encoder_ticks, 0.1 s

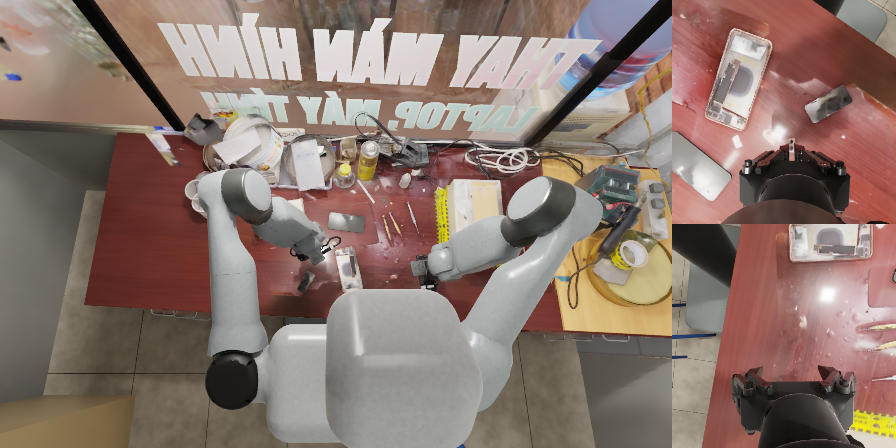R joints 57 63 -149 125 60 -17 0, 259 -258 78, 0 1 -100, 98 17 0, 89. L joints 139 85 -49 -103 -27 12 17, 346 118 28, 1 -1 -100, -52 85 -1, 9. Camera 64 28 1342, 29 0 -96, 0 -100 0
2702,2761,353,3475,2731,1859,2047,89,3624,3020,1487,879,1741,2190,2247,9

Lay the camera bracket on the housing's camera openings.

2702,2761,353,3475,2731,1859,2047,89,3602,3087,1540,871,1969,2081,2216,5
